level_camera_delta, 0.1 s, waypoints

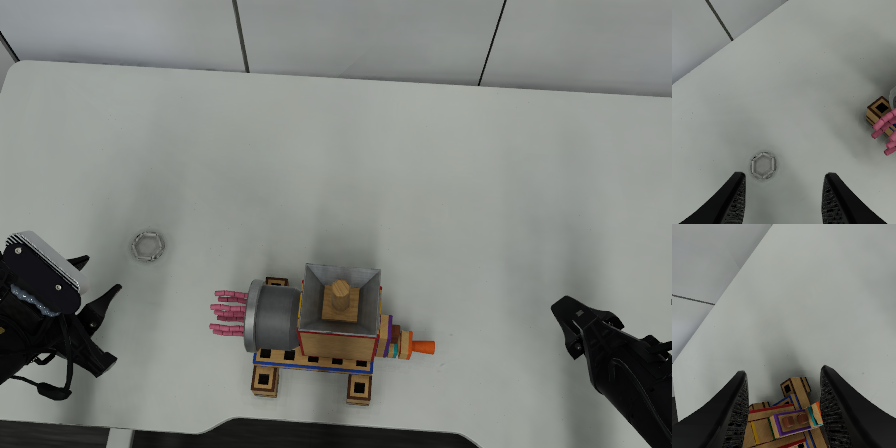R 245 661 183, -25 61 75, 60 71 -37, 37. L -257 669 228, 33 65 69, 73 29 -62, 40. Camera 943, 0 92 40, 100 0 0

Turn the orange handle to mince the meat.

done
